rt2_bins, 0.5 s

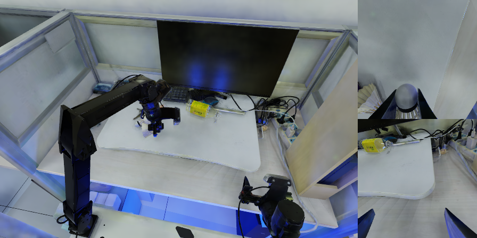R 227 -268 51, 93 16 -33, 11 -98 -18, 88. L 374 130 81, 11 -7 -99, -96 -27 -9, 25. Camera -93 -57 686, 65 14 -74, 20 -98 -1

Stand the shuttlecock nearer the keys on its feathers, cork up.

0 128 128 128 128 128 128 0 133 114 141 68 98 151 187
